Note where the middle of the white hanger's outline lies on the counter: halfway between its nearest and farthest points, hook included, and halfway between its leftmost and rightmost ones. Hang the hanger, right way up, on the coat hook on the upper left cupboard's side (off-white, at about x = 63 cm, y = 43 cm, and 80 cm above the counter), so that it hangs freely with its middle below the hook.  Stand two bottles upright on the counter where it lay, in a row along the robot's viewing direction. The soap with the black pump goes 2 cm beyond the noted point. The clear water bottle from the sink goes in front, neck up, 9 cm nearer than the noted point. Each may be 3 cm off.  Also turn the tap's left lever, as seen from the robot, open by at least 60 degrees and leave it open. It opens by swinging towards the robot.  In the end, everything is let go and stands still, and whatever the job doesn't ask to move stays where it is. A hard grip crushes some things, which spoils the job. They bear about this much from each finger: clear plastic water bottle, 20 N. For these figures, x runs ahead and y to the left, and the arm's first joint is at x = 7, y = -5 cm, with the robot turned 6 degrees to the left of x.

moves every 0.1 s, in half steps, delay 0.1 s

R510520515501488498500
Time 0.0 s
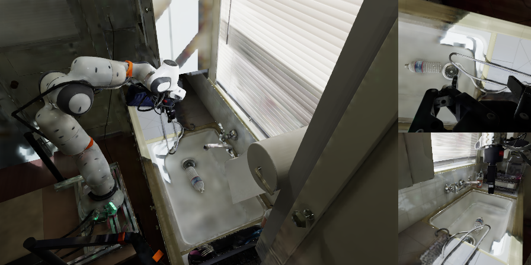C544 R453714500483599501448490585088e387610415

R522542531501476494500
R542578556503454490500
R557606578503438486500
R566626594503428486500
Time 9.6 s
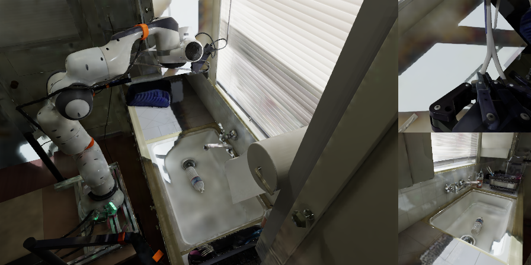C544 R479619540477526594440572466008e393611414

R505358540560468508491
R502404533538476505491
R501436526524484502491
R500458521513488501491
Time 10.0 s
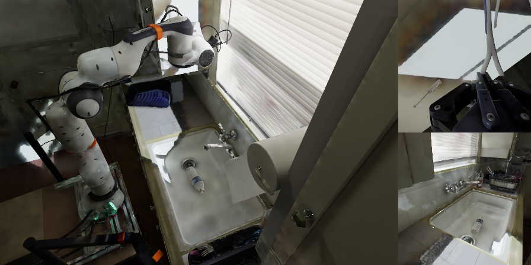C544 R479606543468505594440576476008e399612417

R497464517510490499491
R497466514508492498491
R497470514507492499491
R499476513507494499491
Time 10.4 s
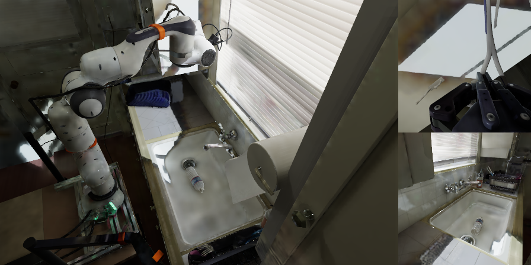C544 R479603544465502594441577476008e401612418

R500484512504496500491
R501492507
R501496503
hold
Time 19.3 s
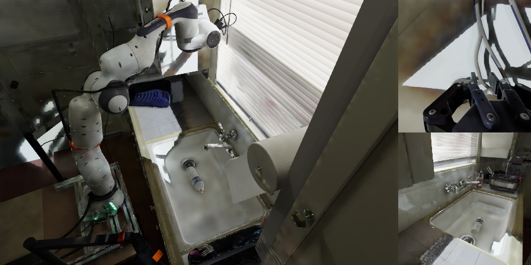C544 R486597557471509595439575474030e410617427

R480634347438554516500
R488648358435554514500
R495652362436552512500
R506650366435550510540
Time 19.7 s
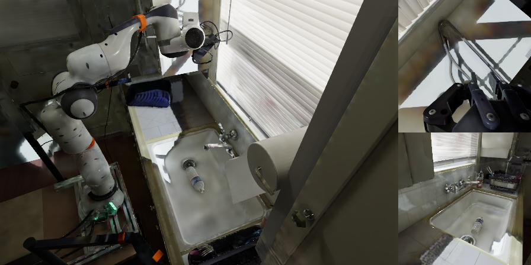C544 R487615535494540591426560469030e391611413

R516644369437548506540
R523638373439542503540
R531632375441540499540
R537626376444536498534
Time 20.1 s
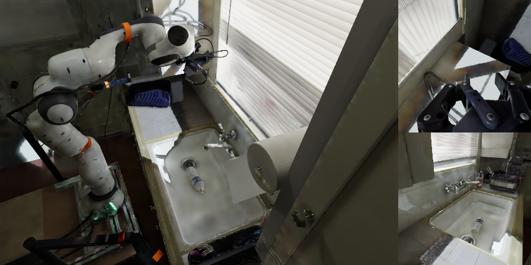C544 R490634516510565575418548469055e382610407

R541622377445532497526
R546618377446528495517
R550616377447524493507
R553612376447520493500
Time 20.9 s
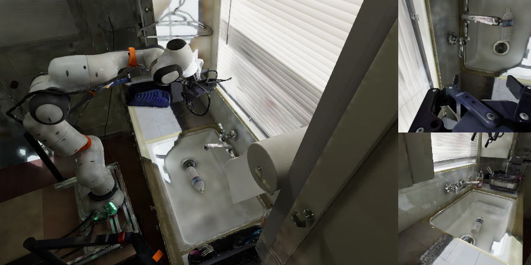C544 R505670474528593522412534467085e378610408

R580606386453504490500
R584604387454500488500
R586602388456498489500
R587600388458494488500
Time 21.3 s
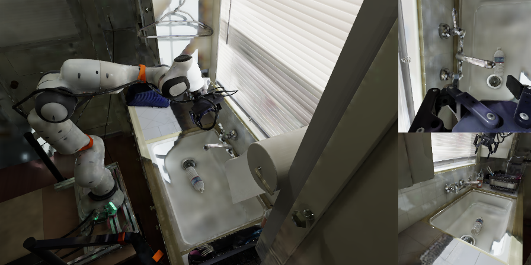C544 R515685453533594497413529461085e383610410

R590598388458492488500
R593598387460488489500
R596598389460486489500
R599596388462484490500
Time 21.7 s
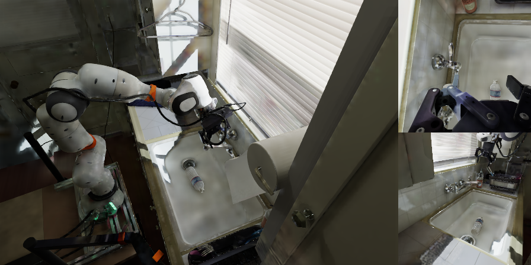C544 R527700433539589476416524452085e392611412

R602596387464482491500
R606596388466480490500
R609594387466478490500
R618592387468474491500
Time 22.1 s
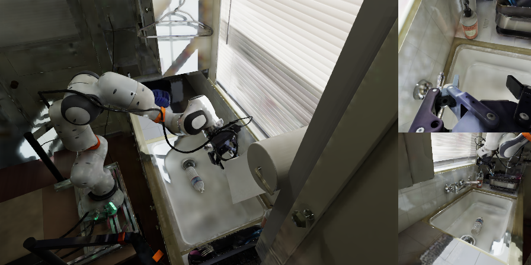C544 R539714413546580461422516440085e405613411

R622590387468474491500
R626588389470472492500
R629588391470472492500
R617578410476474494500
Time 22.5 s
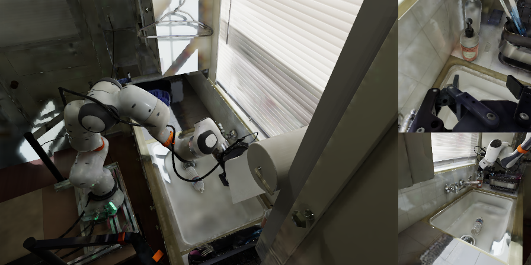C544 R552726393555570453431506428085e420619408

R607568427481476494500
R581546462490484497500
R559526489497490496500
R542512507502494497500
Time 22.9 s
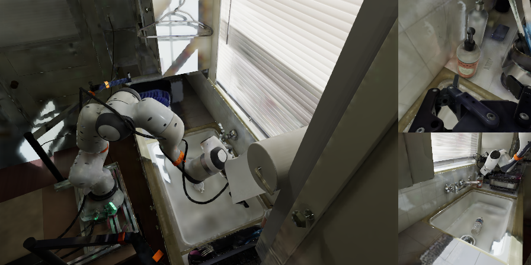C544 R562735381560564451438498421085e432626405

R532504513502494497500
R525502512
R522506510
R518508508
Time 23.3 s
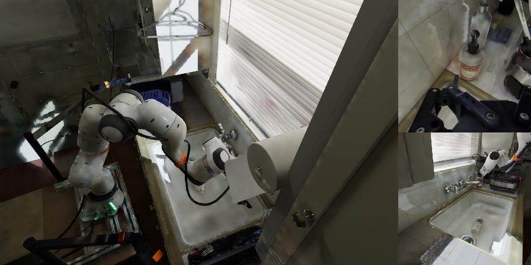C544 R565735381561563452440498420085e434627405

R513508505
R508508502
R504504500
hold
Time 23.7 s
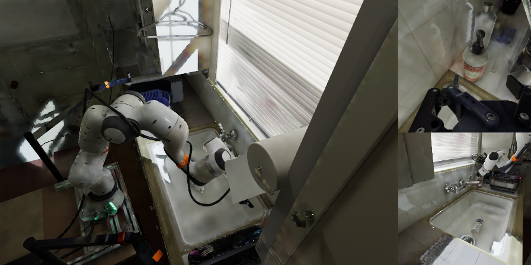C544 R567736382562563453441499420085e436629405

R498496499
R496496500
R496496500
R496498500
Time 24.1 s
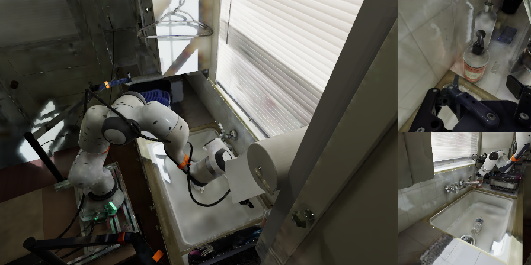C544 R567736382562563454441500420085e437629404

R496498500
R496498500
R496498500
R496498500
R496498500
R496498500
R496498500
R496498500
R496498500
R496498500
R511510488
R526524478
R547542465
R567558455
R578568454
R581572458
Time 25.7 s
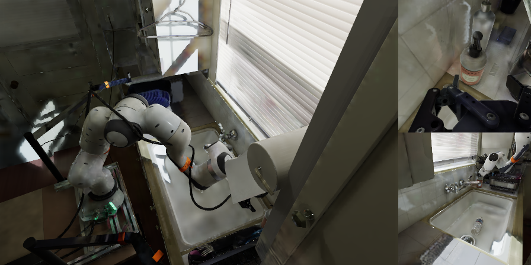C544 R570739377562563453440500420085e439632403

R581570462
R580566464
R577562465
R574558466
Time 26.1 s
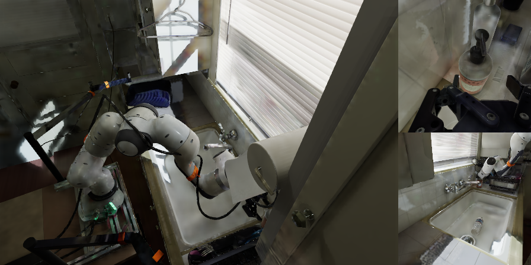C544 R577747371561563453439500421085e447640400

R559546476
R546532487
R534522496
R528514499
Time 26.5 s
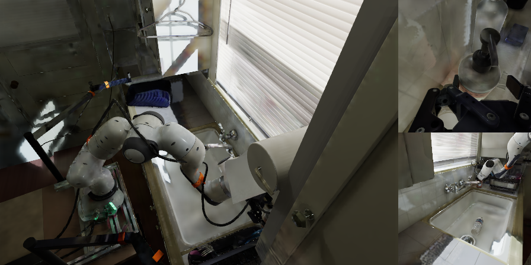C544 R583752368562563453439500420085e452646398

R523512499
R521512500
R516514500
R512512500
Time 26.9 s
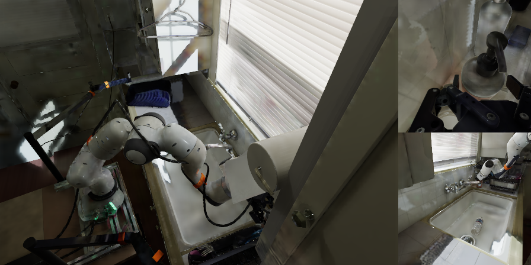C544 R584752368562563453440500420085e452648398

R506508501
hold
hold
R499494502
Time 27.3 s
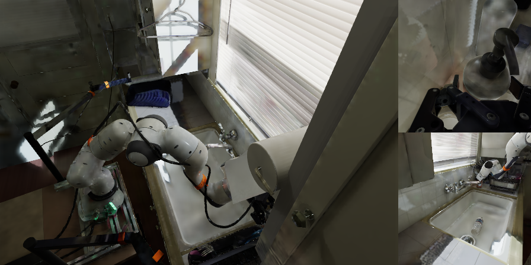C544 R586754368562563454441499419085e454650398

R497496501
R496496500
R494498499
R494498499
R494498499
R496498500
R496498500
R496498500
R496498500
R496498500
R496498500
R496498500
R496498500
R496498500500502500460
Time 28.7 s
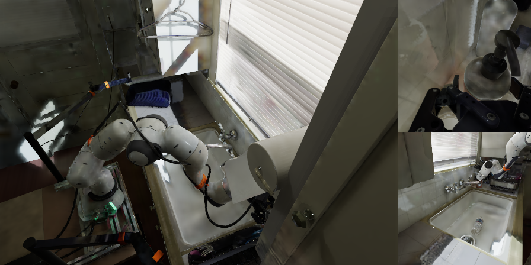C544 R586754368562563454441499419085e454650399

R496498500500502500460
R497500501500502500460
R498500499500502500460
R500500500500502500460
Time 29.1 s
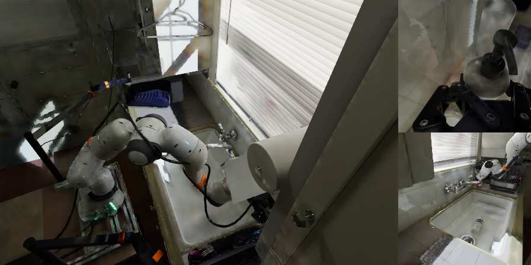C544 R585753368562563454441499420065e453649399

R500502500500502500460
R500502500500500500460
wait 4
R496476507
R491452516
R478414540500488500490
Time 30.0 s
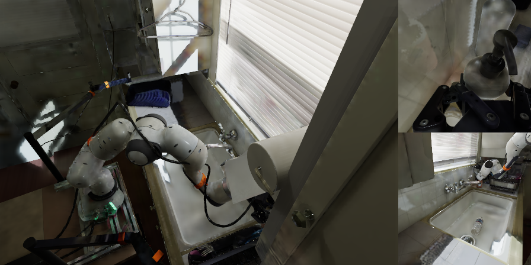C544 R585753368562563454440500420065e453648399

R469378560498474499490
R442358580498468499490
R416350588498464499490
R377376585497478501490
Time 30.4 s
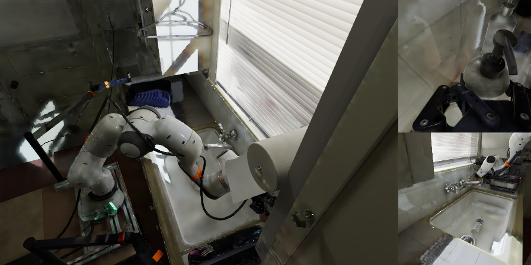C544 R582741377566563460448501415065e446639401

R349400581497490501490
R327432575497506501490
R317450570498518499490
R315458569497522496490
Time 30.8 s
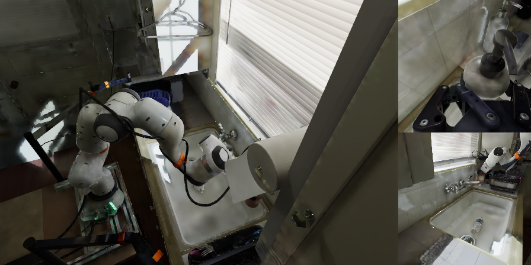C544 R563729389567565463452500412065e429624405

R319458571497524496490
R325456572498522495490
R332454576498520495490
R340454582497514494490
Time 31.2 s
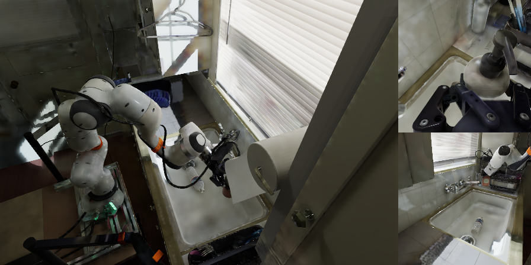C544 R533728403561566455442498419065e408614409

R347454589498512492490
R358456599498506492490
R365458606499504490490
R377460614499498490490
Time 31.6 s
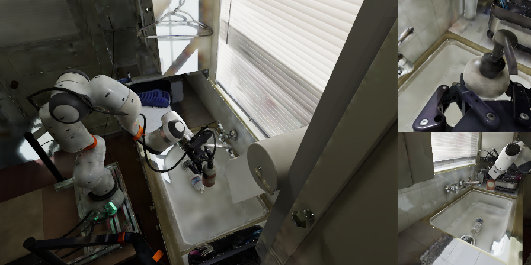C544 R512728416558566452438497421065e392611411

R387462620499494490490
R399464631500490491490
R410466640500486491490
R423470650500480491490
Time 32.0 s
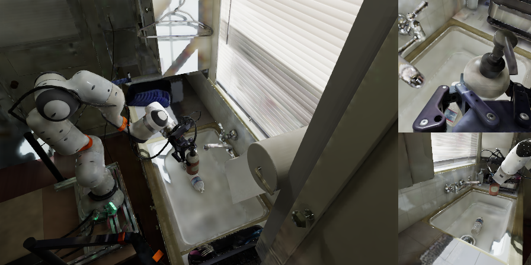C544 R492727434560565453441497419065e380610411

R430474658503476490490
R441480667502472492490
R448484675504468493490
R459488683503466495490
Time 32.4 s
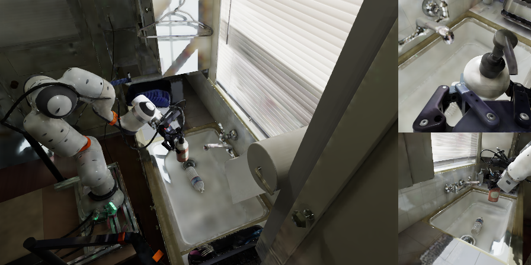C544 R479728456567564462452497412065e375610411

R468492693503464495490
R478498703504460497490
R485504712504456497490
R495508717504452497490
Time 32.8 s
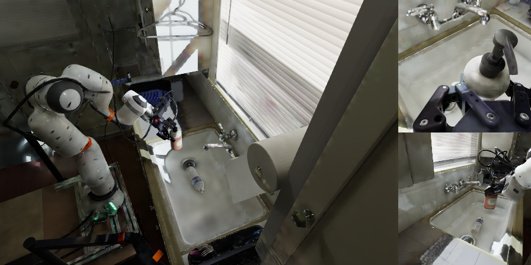C544 R470728479573563476471497404065e378611415

R502514721505450498490
R507518726507448499490
R509522730508446502490
R510534723508446502490
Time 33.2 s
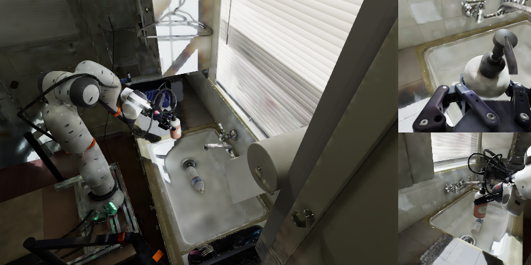C544 R467731508578562497499496400065e391612425

R510542716507448504490
R508564690507458504490
R508580667509466505490
R507588635509478505490
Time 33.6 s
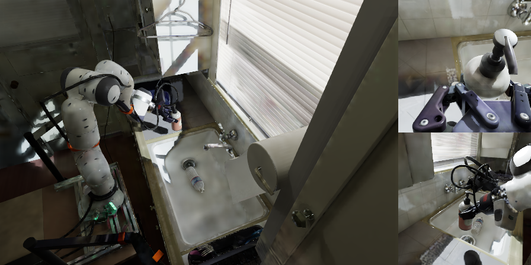C544 R467738528577562513520496402065e403617434

R509590608510486503490
R512558580509494500490
R518528563508498498490
R519500552508500498490
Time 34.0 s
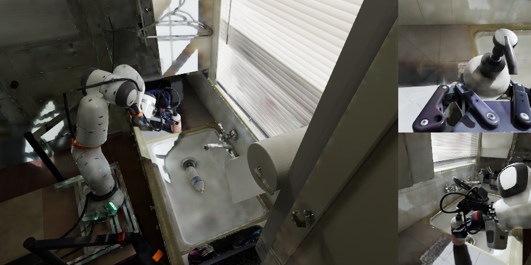C544 R465753538574565519528496404065e414625443

R520482546509498496490
R520476541509498496490
R520478539509498496490
R514484533508500498490
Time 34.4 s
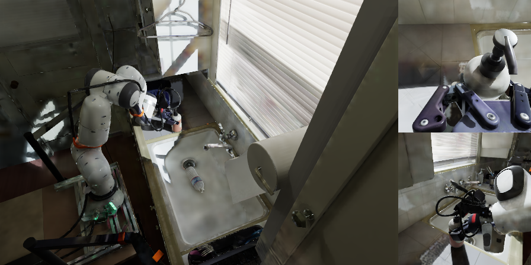C544 R466751541574564520528498404065e415626445

R508494523
R502502513
R500506504
R498506499
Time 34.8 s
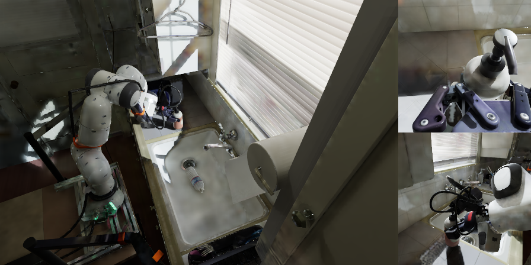C544 R467750544575563521528500404065e415627446

hold
hold
hold
hold
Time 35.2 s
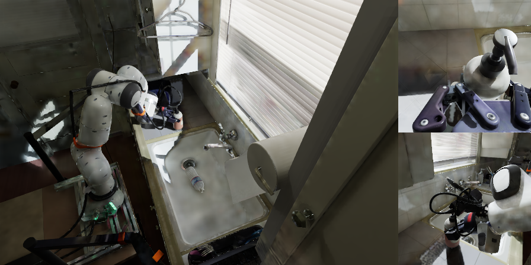C544 R467751544575563521528500404065e416627446

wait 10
R501504498
R499510497
R499514497
R499520497
R499526497
R499530497
R499534497
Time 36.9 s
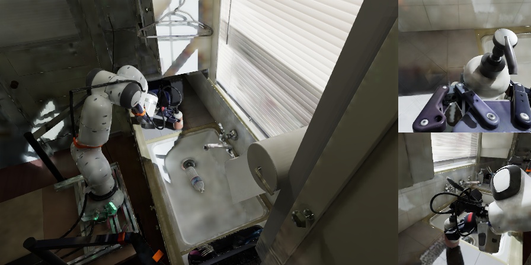C544 R467751544575563522528500404065e416627446

R499536497
R501534498
R500528500
R502522501
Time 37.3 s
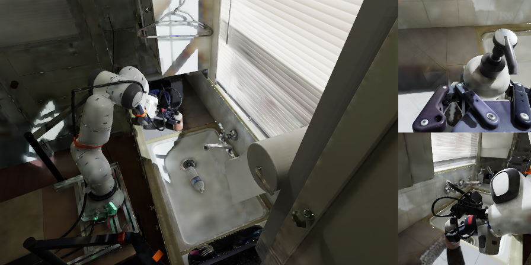C544 R467754543574563522528501404065e417628447

R502520501
R502520501
R500520500
R500520500
R500520500
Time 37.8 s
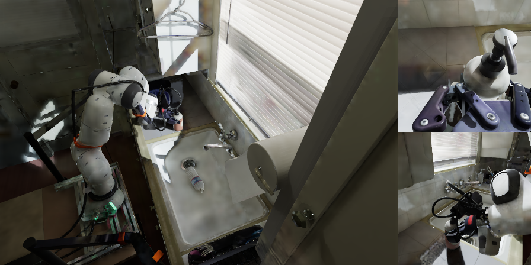C544 R467754544575563522528500404065e417628447

R500500500500500500490
hold
hold
hold
R500500500500500500520
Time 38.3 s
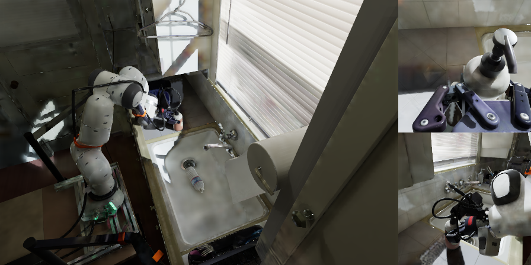C544 R467754544575562522528500404065e417628447

R500500500500500500520
R500500500500500500520
R500500500500500500514
R500500500500500500505
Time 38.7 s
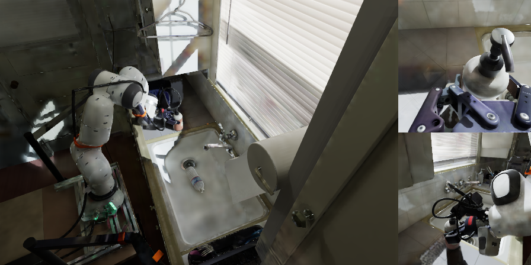C544 R467754544575562522528500404082e417628447

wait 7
R479486493
R457470487
R419444473
R385418456
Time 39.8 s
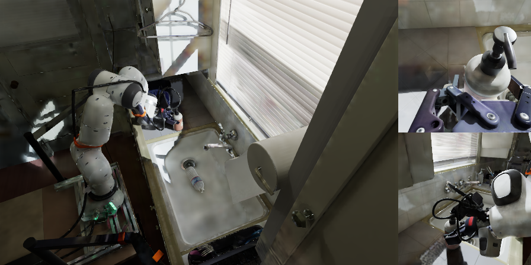C544 R465753544575562523529501404085e415628447

R391436412497516510500
R411462372492530518500
R458510341489542528500
R495550332488550537500
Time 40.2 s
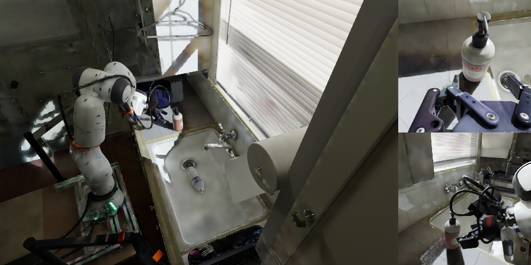C544 R450748536572568516519503402085e407621442

R516578335490552543500
R528594339492554548500
R531598346494556547500
R528598351496556548500
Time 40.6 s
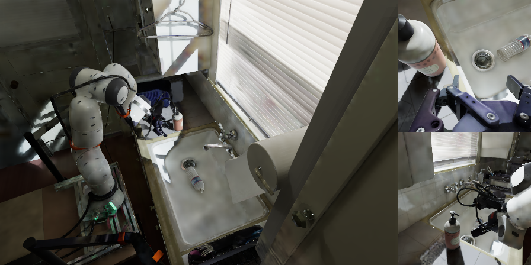C544 R452759513558581494490500400085e407619437

R527600357499556547500
R527602362501556547500
R534600365505556544500
R537598367508558543500
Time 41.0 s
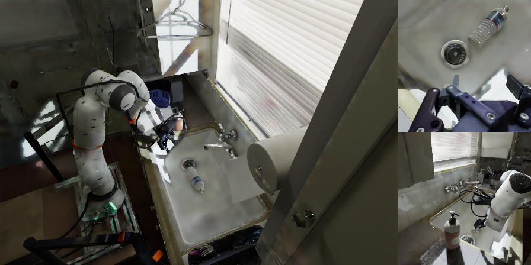C544 R459774491536591479461494408085e417622435

R548594373513558539500
R555590377515558534500
R572582387521558523500
R589574398523558515500
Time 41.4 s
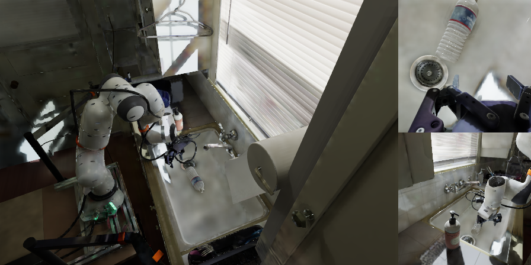C544 R468787470513596475435489425085e429628430

R611554420531554499500
R630538440535550483500
R621516469532538472500
R604500490527528467500
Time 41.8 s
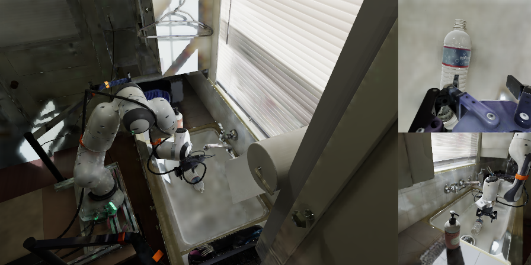C544 R487796454511599488415503447085e439634424

R563494510517516478500
R529492521510508487500
R511494525506504494500
R504494518
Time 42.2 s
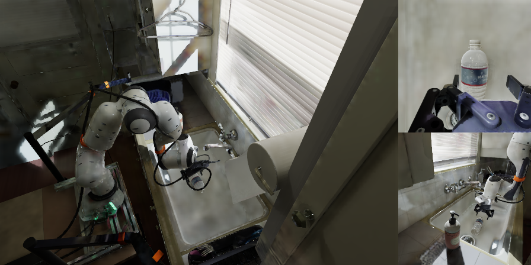C544 R495795454519598493413514454085e441636425

R503496511
R503496506
R503498504
hold
